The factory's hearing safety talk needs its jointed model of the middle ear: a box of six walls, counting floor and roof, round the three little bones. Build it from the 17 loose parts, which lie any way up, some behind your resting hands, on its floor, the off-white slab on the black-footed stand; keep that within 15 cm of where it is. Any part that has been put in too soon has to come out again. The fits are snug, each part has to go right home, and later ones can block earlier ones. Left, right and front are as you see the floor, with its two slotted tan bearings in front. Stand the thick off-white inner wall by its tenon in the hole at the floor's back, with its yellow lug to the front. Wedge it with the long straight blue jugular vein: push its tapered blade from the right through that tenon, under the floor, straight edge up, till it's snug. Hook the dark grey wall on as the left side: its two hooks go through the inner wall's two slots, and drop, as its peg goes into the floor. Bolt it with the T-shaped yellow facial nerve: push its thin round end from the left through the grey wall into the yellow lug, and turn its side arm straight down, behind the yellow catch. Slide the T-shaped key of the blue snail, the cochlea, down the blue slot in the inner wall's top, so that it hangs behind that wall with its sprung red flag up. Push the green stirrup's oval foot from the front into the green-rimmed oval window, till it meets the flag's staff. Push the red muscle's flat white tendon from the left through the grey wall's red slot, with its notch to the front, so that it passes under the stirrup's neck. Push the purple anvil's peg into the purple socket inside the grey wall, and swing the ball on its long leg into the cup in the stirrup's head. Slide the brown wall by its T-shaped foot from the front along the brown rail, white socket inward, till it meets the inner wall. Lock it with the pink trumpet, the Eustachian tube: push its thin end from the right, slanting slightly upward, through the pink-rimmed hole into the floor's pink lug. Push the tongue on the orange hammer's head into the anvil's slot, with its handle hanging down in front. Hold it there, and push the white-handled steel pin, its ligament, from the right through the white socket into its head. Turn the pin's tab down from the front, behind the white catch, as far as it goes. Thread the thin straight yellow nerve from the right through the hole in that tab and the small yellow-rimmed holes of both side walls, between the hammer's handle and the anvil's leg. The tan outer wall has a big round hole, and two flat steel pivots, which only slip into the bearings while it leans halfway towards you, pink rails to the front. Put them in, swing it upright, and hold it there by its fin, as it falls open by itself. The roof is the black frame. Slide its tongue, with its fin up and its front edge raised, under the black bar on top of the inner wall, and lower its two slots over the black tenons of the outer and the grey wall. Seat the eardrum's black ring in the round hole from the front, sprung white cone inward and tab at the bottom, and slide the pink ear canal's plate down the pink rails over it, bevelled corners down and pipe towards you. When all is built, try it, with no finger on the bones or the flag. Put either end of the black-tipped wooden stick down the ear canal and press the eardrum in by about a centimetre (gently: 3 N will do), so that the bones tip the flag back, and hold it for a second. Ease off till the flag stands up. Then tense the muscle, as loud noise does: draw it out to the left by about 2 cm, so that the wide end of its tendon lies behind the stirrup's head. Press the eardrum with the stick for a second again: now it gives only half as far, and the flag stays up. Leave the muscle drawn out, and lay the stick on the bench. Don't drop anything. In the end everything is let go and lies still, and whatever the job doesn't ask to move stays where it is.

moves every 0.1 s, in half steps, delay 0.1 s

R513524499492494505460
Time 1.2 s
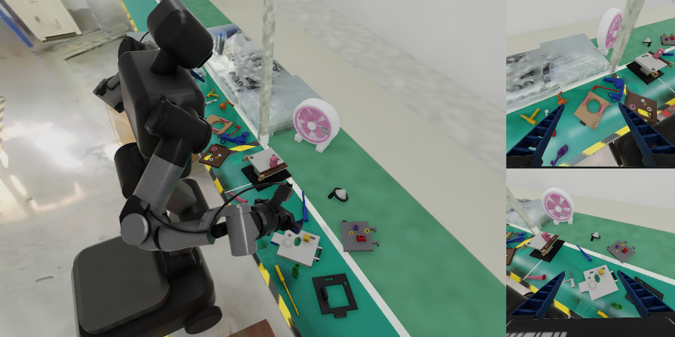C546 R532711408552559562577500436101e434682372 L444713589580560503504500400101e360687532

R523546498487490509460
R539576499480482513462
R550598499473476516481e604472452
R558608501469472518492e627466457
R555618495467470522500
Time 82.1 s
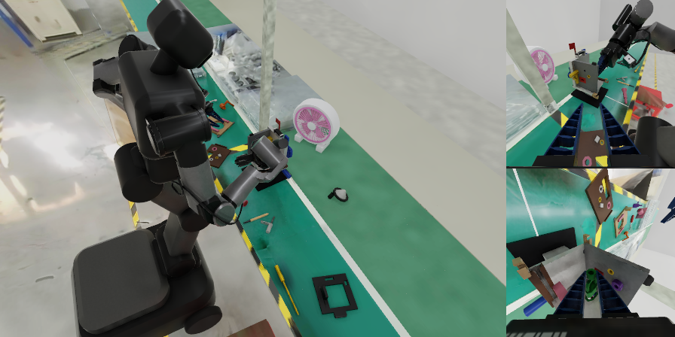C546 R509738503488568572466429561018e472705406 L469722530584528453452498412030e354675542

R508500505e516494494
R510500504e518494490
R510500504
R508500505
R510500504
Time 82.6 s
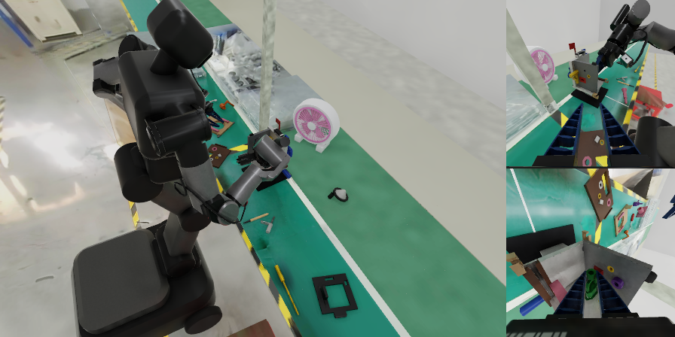C546 R511738505488568572466429561018e475704407 L469722530584528453452498412030e354675542

R506500502
R504498500
R504498500
R504498500
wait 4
R506498502
R510498504
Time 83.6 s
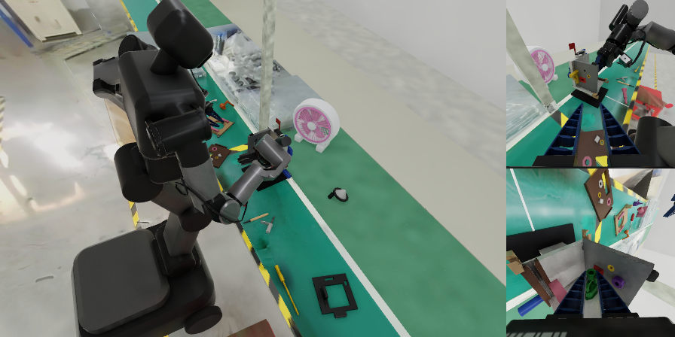C546 R512738505487568572466429561018e476704407 L469722530584528453452498412030e354675542

R513498506
R515498507
R515498507
R513498506
R510498504
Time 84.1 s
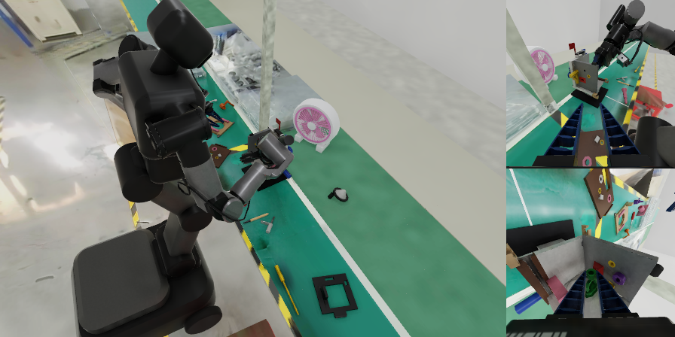C546 R514738507487568572466429561018e478704409 L469722530584528453452498412030e354675542

R506498502e509496496
hold
hold
hold
hold
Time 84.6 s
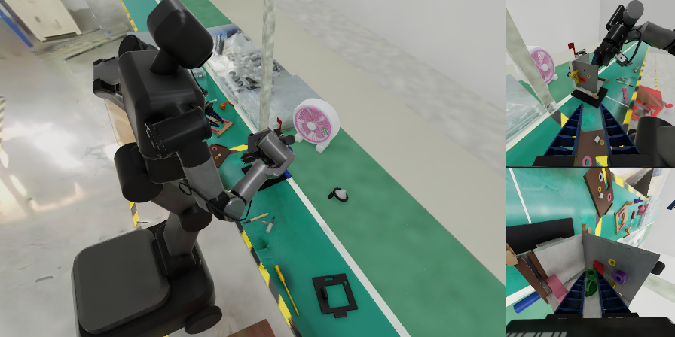C546 R515738507487568572466429561018e480703409 L469722530584528453452498412030e354675542

R503500499500498500519 L489506524499494509519
R502500501500498500519 L482512548500488519519
R503482481500500500516 L469522580501478529511
R501468461 L457530598499474535500
R502466444498492489500 L449538610500470538500
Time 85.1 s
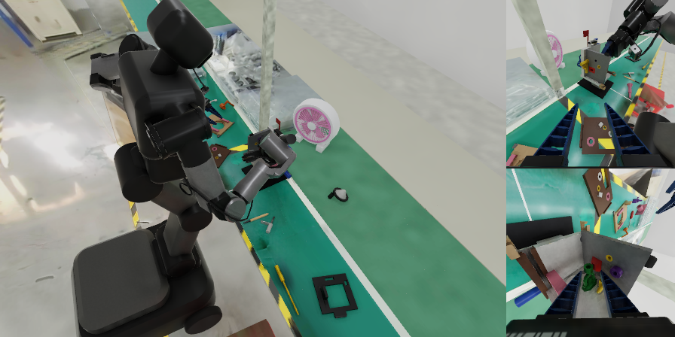C546 R516734505487567573465428560035e481702407 L464725542584540462463490408049e352668546

R501470439498486477500 L448540616501468536500
R497486446497480467505 L448542616502468534500e499450528
R493500458496474462505 L449544617503466533500
R492506464496472457500 L452542617505466529500
R493506467496472455500 L451542615503468528500
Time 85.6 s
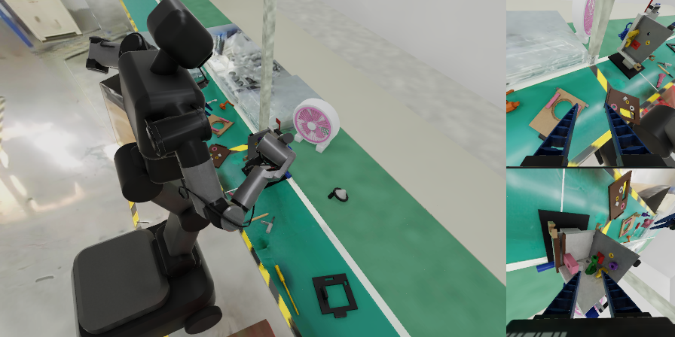C546 R518728494495570571437443553039e480699396 L452736571575565486497483402049e352654555

R490508467494470454500 L448538616504466527500
R490506467493468451500 L448538616506466525500
R491508466493466451500 L445538612506466525500
R490510467493464448500 L444534614506464525500
R492510469491464447500 L443528613507466523500
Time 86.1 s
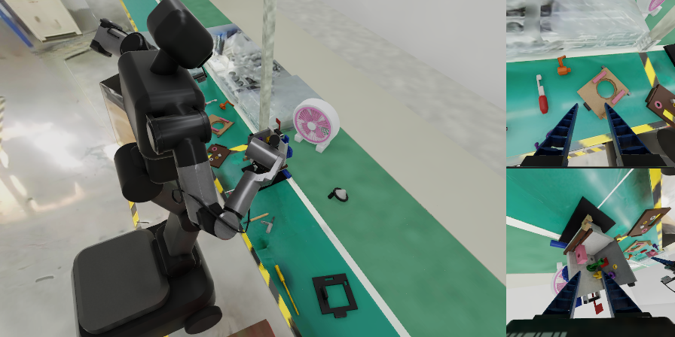C546 R519728486510572569406483531040e476695385 L439745602559580511533489406049e360643567

R490510467492464450500 L441526612508466521500
R490510467493464448500 L451532599505470518500
R490510467491464447500 L462536587503476514500e543516530
R486510470490464449500 L492544557502486508500e526544519
R490510470490464449500 L518550531
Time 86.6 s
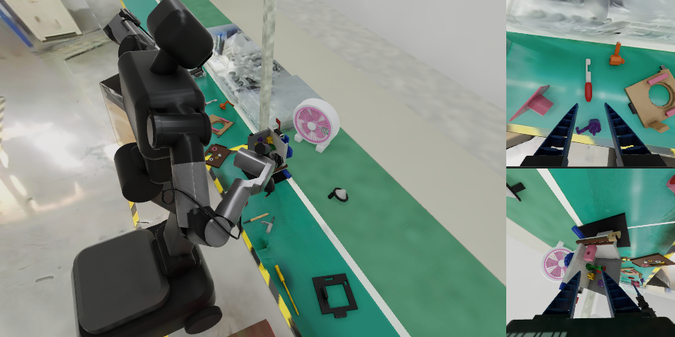C546 R519727480524566571407536498040e470687373 L427754627541587528558500418049e373638578

R488512471492464450500 L521532508
R489512469492464450500 L510508504
R489514469490466449500
R490514467490466449500
R488514471489464450500
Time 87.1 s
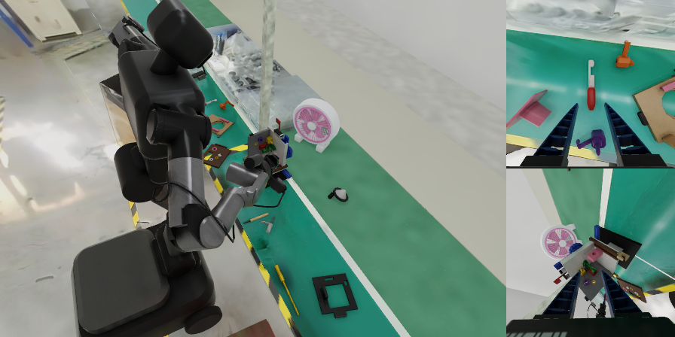C546 R520726475532556577443576469040e468674363 L429759629540587529558500419049e375645579

R490516467487464449500
R490514470490466449500
R490514467490466449500
R490514467490464449500
R492514469490464449500
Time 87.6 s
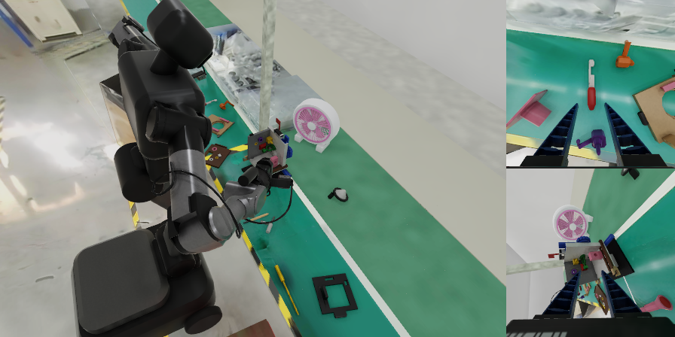C546 R519725469531544584500588453040e473661358 L429759629540587529558500419049e375645579

R492512469490464449500
R493508470491466447500
R494508468491466447500
R495508466491466447500
R496508465491466447500
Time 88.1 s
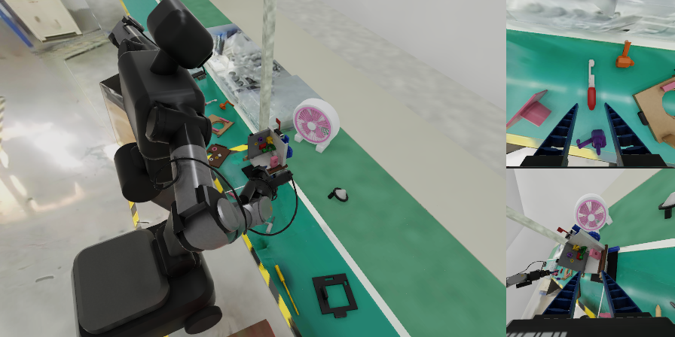C546 R517724463522535591558570458040e477654357 L429759629540587529558500419049e375645579

R496506465491466447500
R497504463491466447500
R500502462492466445500
R502502459494466446500e489506498
R503502457495466447500e489508498
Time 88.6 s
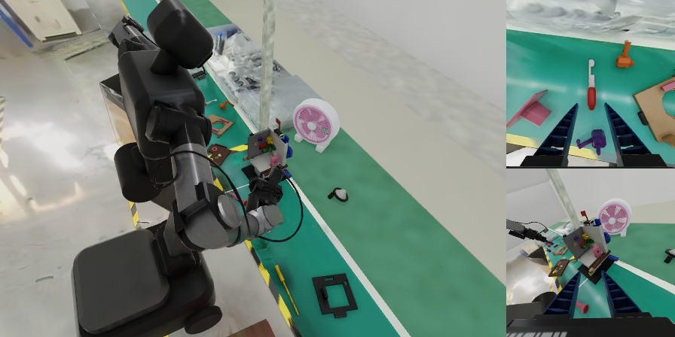C546 R516723455508532594594528482040e478652356 L429759629540587529558500419049e375645579

R507502459497474456500
R506502464496480465500
R506502480497490482500
R504506490
R500506496
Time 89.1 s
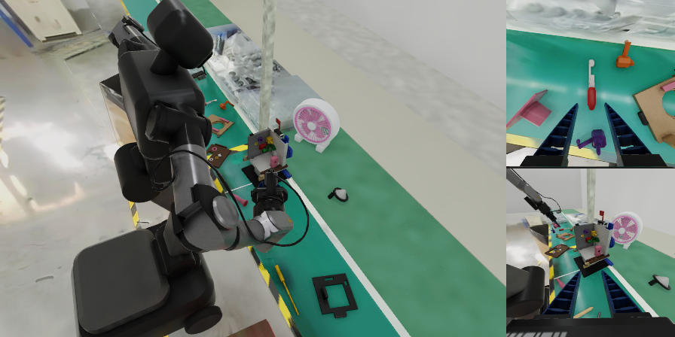C546 R517722448499533594600497502040e477653356 L429759629540587529558500419049e375645579

R499506497
R499506497
R499506497
R499506497
R499506497
R499506497
R499504497
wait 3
L492510495509502486500
L484518488519504474500
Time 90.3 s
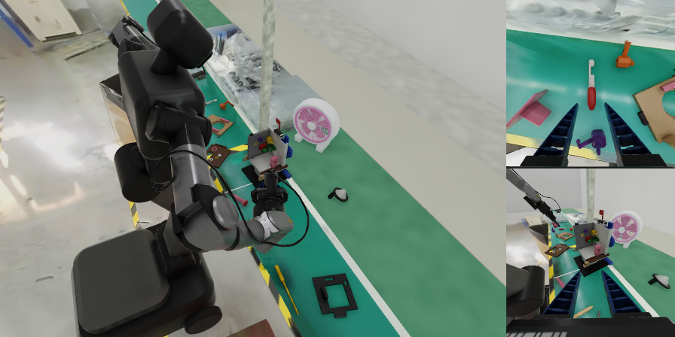C546 R517723448500533594600498501040e477653356 L430759629542586530557501418049e373648577

L474530486518498471500
L483526497517496473500
L502522508509494482500
L516522515501494491500
L530518519
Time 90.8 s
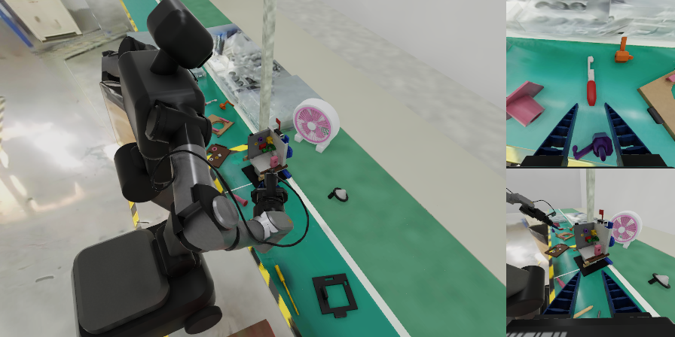C546 R517723448500533594600498501040e477653356 L426766628556573539556501417049e361672557

L526524514
L517518503500502500460
L508508498500502500460
L504504498500500500464
L502502497500500500480
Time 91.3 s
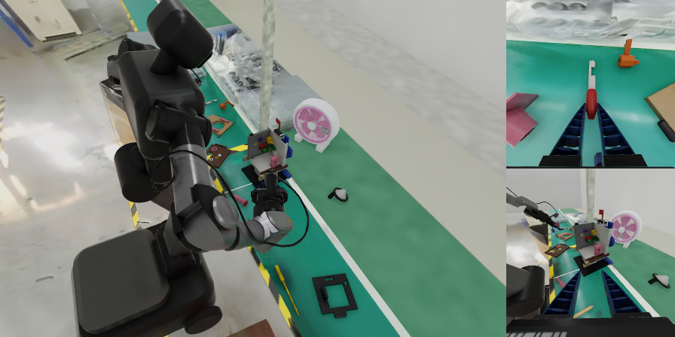C546 R517723448500533594600498501040e477653356 L430769631557572540556501417020e365676558

L502502497499500502480
L503504495499500502480
L502486497
L502468494
L499458497
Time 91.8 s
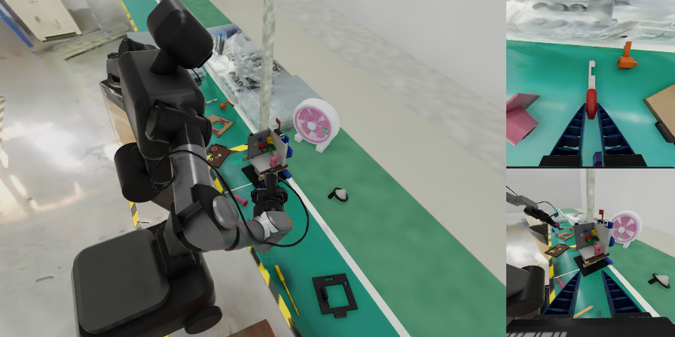C546 R517723448500533594600498501040e477653356 L431766631557572540557501418020e364674559

L499462494e481462507
L500478496e490482501
L501492498
hold
hold
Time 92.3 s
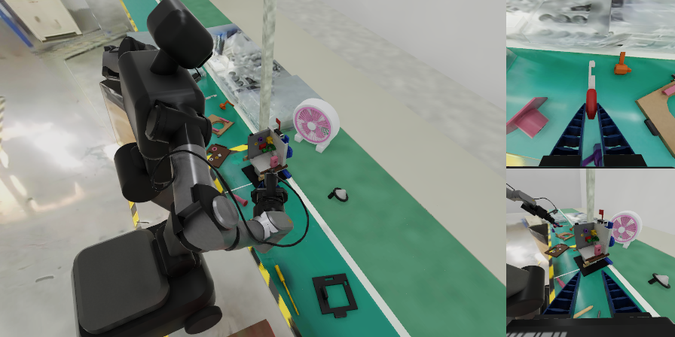C546 R517723448500533594600498501040e477653356 L430760630556572540556502417020e361668560

hold
L515488481504506493490
L526474462509512489490
L538464436511516483490
L548454421513520480490
L554456404507526478490
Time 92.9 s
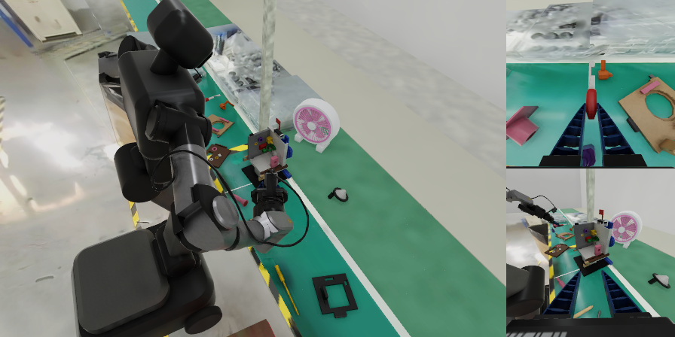C546 R517723448500533594600498501040e477653356 L437755621566564538547504412020e357671553

L555458398500532481490
L559466395492540490490
L562472395488546497490
L566478395486554503490e517488548
L573482392485558509490
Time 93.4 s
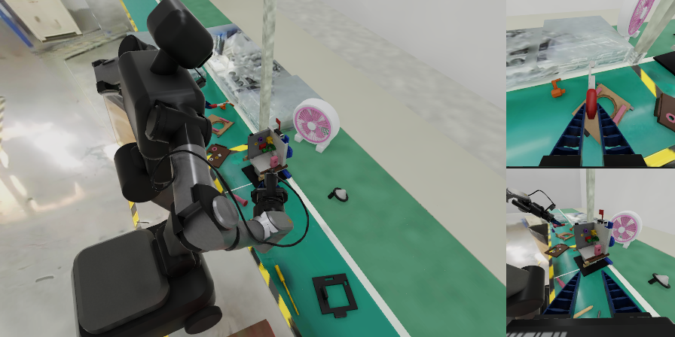C546 R517723448500533594600498501040e477653356 L451746594581558508513496401020e356674547

L577480397493560512490
L578480396497562512490
L578482396501564510490
L579480398506564506490e588512570
L580480399511564502490e597522557
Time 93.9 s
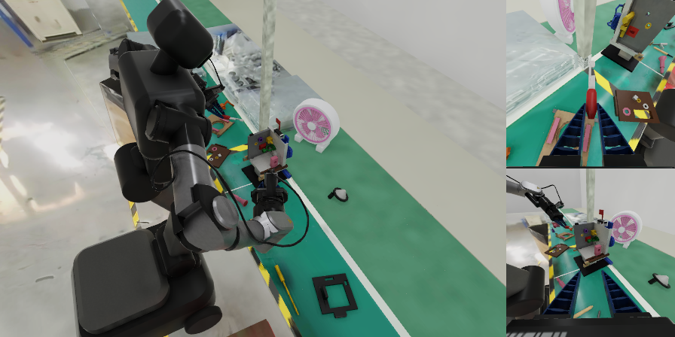C546 R517723448500533594600498501040e477653356 L470742567566566464461490408020e370671566

L583480399513564499490
L575482403512560496490
L568486411510558495490
L561496437508542495490
L559500459505526496490
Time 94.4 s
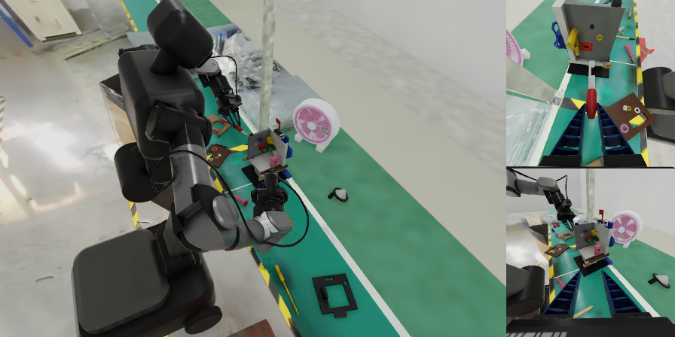C546 R517723448500533594600498501040e477653356 L487738544542570442420498440020e395677576

L551506483503512499490
L552506497
L529504502
L510500499
hold
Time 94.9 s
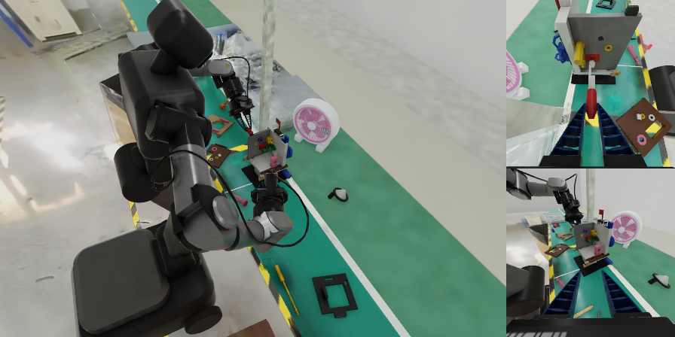C546 R517723448500533594600498501040e477653356 L498739541538571440416500446020e408680576

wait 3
L500502493
L503502488
L507502485
L507500485
L507498488
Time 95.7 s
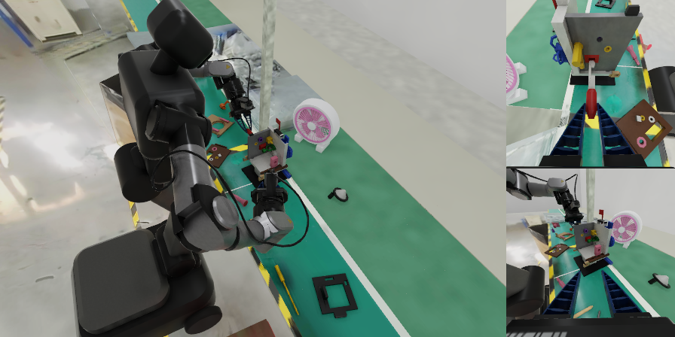C546 R517723448500533594600498501040e477653356 L499740540537571440415500447020e409681576

L509498486
L509500486
L508500484
L509498486
L509498486
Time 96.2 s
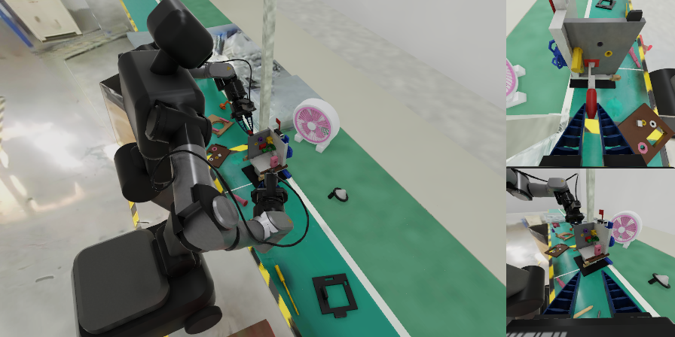C546 R517723448500533594600498501040e477653356 L500739537538571440415500447020e410681575

L505500489
L504498490
L503498492
L503498492
L503498492
L503498492
L503498492
L503498492
L506498487
L509498482
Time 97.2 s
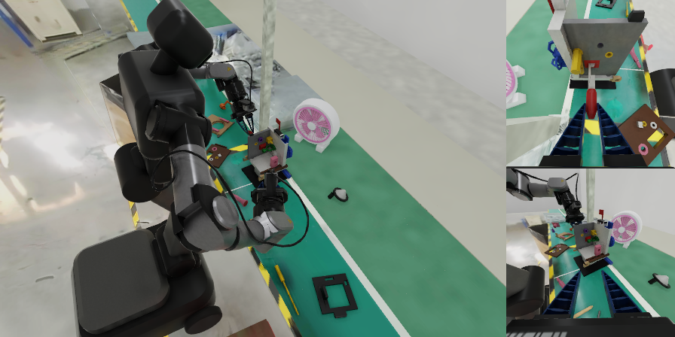C546 R517723448500533594600498501040e477653356 L501740536537572441415500447020e411682575

L512496477
L513496475
L512494477
L512494477
L512494477500502500490
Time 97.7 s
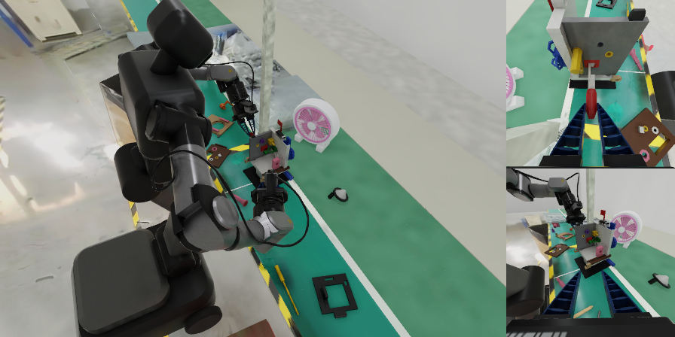C546 R517723448500533594600498501040e477653356 L502740533537572441416500446019e413682574

L512494474
L511496476
L511496476
L512496474
L512496474
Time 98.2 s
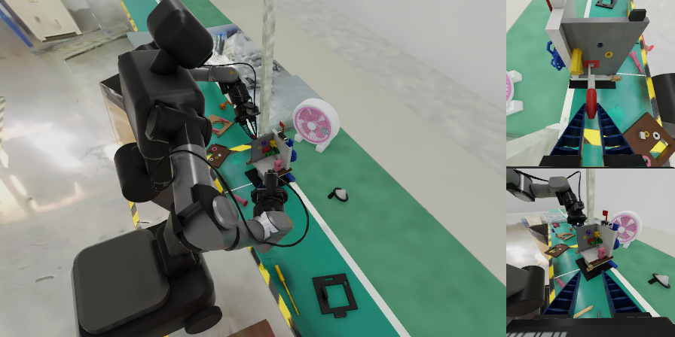C546 R517723448500533594600498501040e477653356 L505740530537573442415500447019e415683574

L511496476
L511496476
L511496476
L511496476500502500490
L511496476
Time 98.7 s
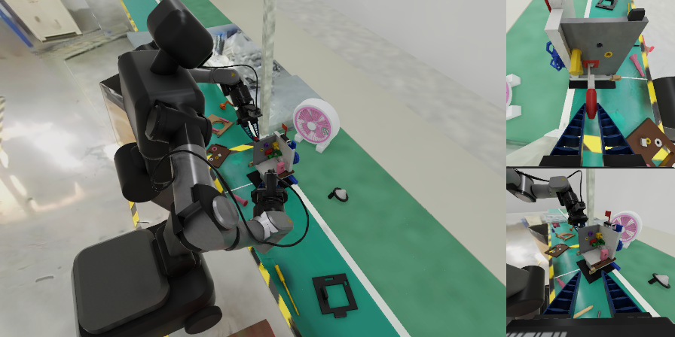C546 R517723448500533594600498501040e477653356 L507740526536573442415500447019e418684573

L511496476
L506496480
L503496488
L502496489
L502496489
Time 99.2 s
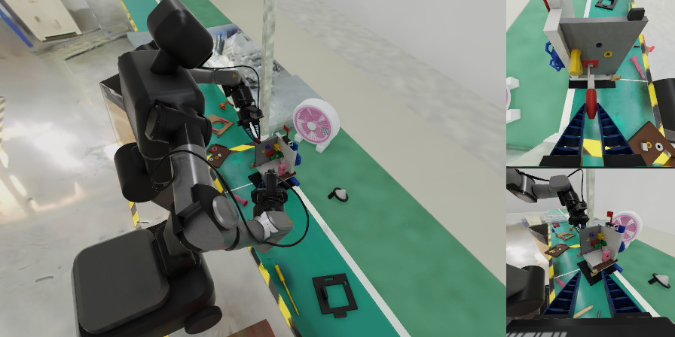C546 R517723448500533594600498501040e477653356 L508740524536573442415500447019e419684572

L502496489
L501496491
L501496491
L502496489
L499498494500500500490
L497498498
L494498501502502501490
L494500506503502502490
L496500502
hold
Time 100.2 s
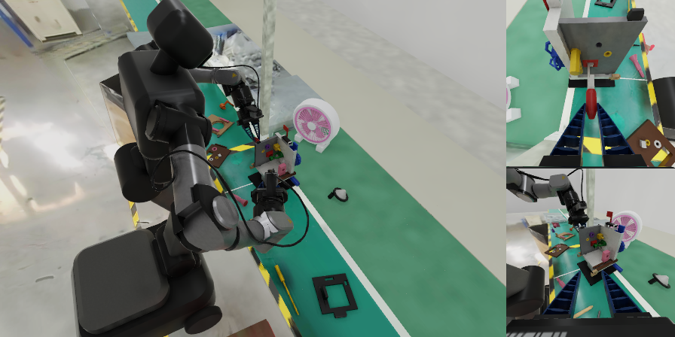C546 R517723448500533594600498501040e477653356 L507739525535574443415500447019e420684573

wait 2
L498500499
L498498499501500503490
L500498496
L502498494
L502500494
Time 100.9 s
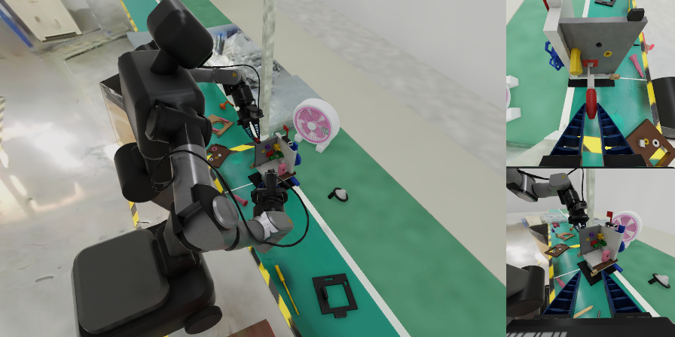C546 R517723448500533594600498501040e477653356 L507739525534575443415499447020e420683573

L503500492
L503500492
L503500492
L504500490
L504500490
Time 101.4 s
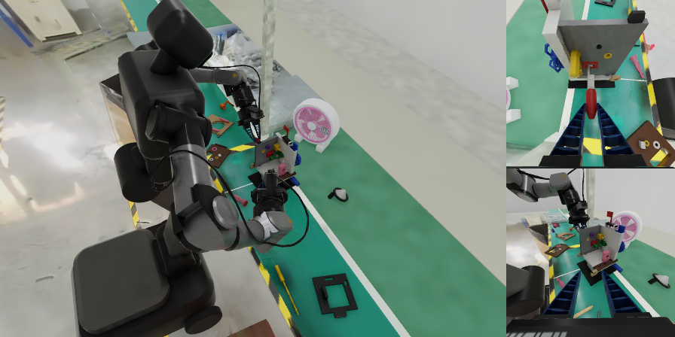C546 R517723448500533594600498501040e477653356 L508739524534575444415499447020e421683572

L504500490
L504500490
L504500490
L504500490
L504500490
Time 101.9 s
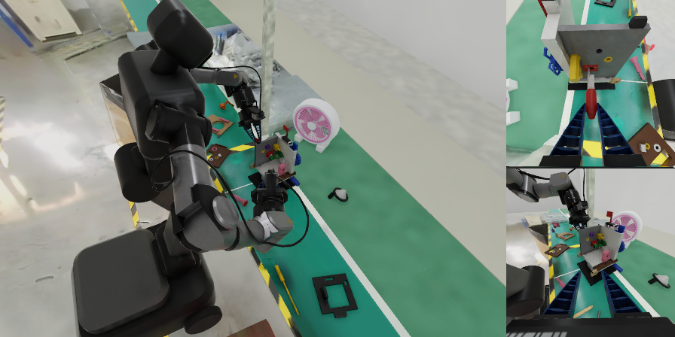C546 R517723448500533594600498501040e477653356 L509739522534575444415499447020e422684572

L504500490
L504500490
L504500490
L504500490
L504500490
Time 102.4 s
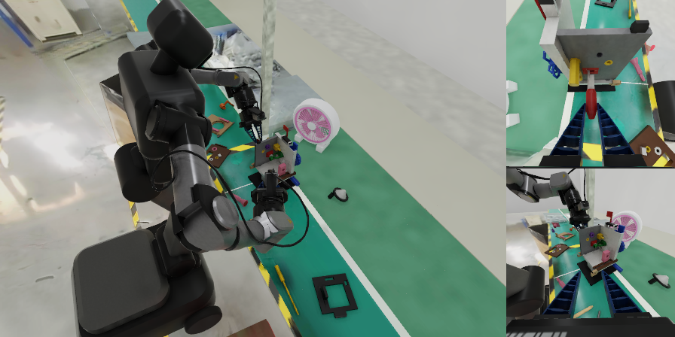C546 R517723448500533594600498501040e477653356 L510739520534575444415499447020e423684571

L504500490
L502500494
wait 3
L504500498
L505500496
L506500494
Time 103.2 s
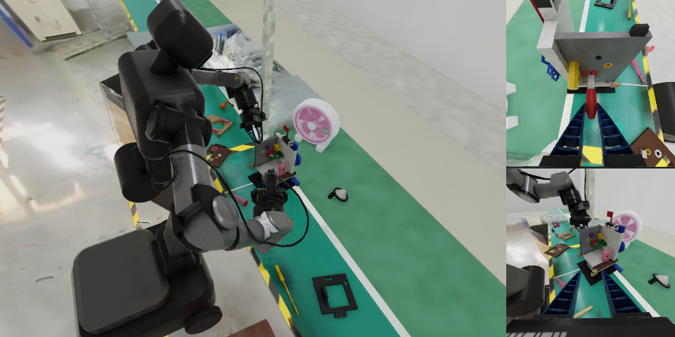C546 R517723448500533594600498501040e477653356 L511739519534575443415499448020e424684571

L506500494
L506500494
L504500493
L503500492
L503500492
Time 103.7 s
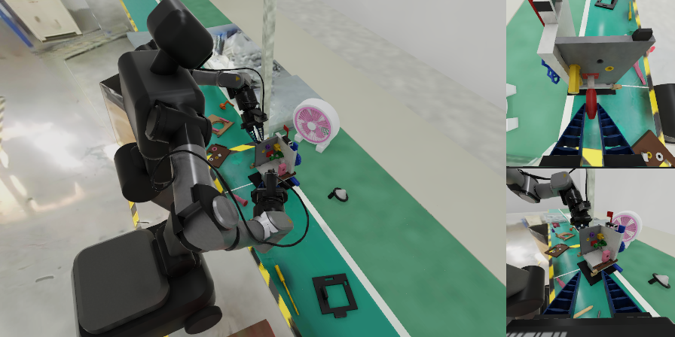C546 R517723448500533594600498501040e477653356 L512739518534575443415499447020e425685570

L504500493
L504500493
L503500492
L503500492
L504500493
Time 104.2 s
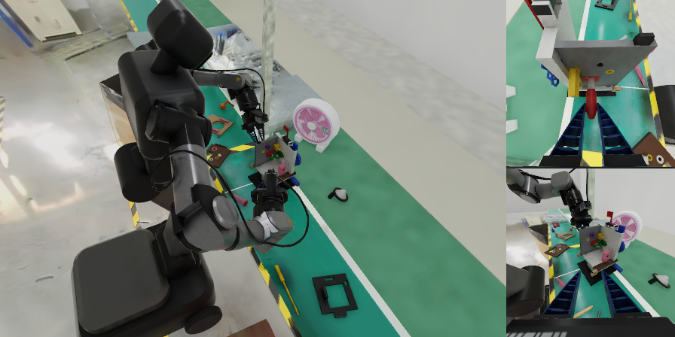C546 R517723448500533594600498501040e477653356 L512739517534575443415499447020e426685570

L504500493
L503500492
L504500490
L505500492
L500500500
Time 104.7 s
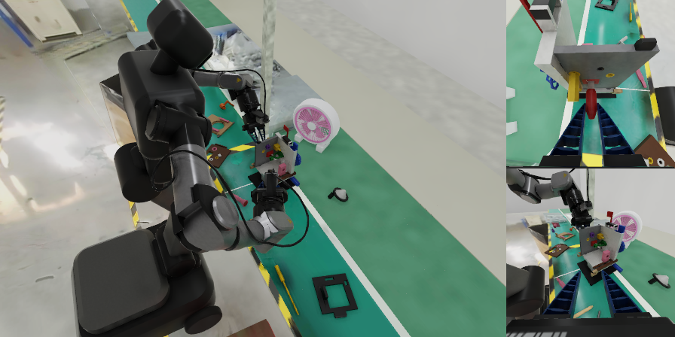C546 R517723448500533594600498501040e477653356 L513739515534575443415499447020e427685569

L500500500
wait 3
L502500497
L503500495
L504500493
L504500493
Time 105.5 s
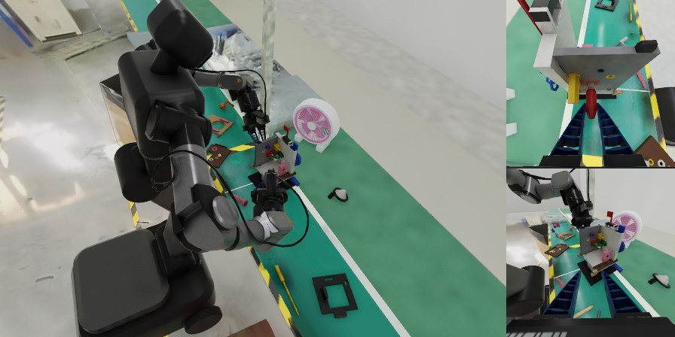C546 R517723448500533594600498501040e477653356 L514739515534575443415499447020e428685569

L504500493
L504500493
L503500492502498501490
L503500495
L503500495
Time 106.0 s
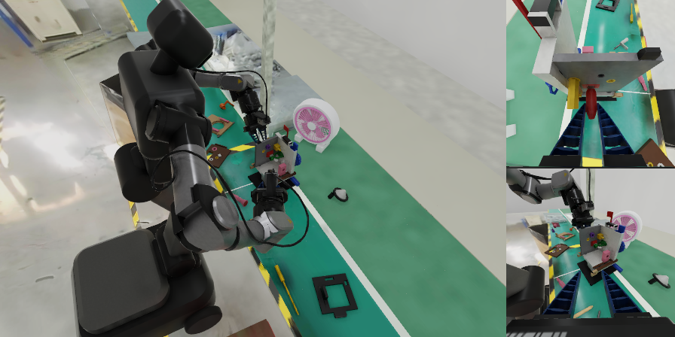C546 R517723448500533594600498501040e477653356 L515739513534575444415499447020e429686568

L503500495
L503500495
L503500495
L502500497
hold
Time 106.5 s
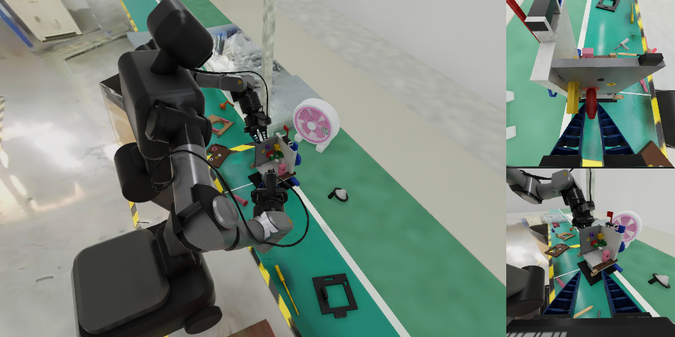C546 R517723448500533594600498501040e477653356 L515739512534576444415499447020e430686568

hold
hold
L500500500
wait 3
L500500500500500500519
L500500500500500500519
L500500500500500500516
hold
hold
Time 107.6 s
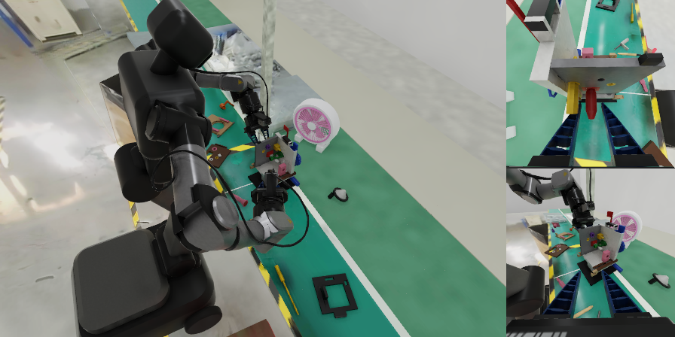C546 R517723448500533594600498501040e477653356 L515739512534576444415499447037e430685568

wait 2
L490480515
L481460530
L468454551502498501500
L457460560503496502500
L441480571508494503516
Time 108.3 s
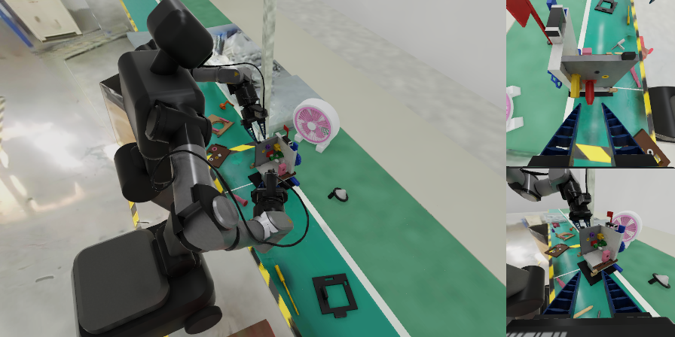C546 R517723448500533594600498501040e477653356 L510732518534576445416498447037e425682572

L431496575510492504516
L417506582511490509509
L413506589512488510500
L408508596515488510500
L405508598515488510500
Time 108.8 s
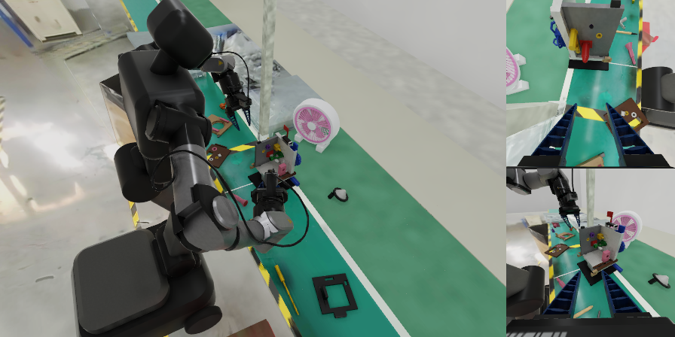C546 R517723448500533594600498501040e477653356 L491731539533583455420499440053e406672580

L404510600515488510500
L404514600517490511500
L404516600518490513500
L404514600518490513500
L404514600518492513500
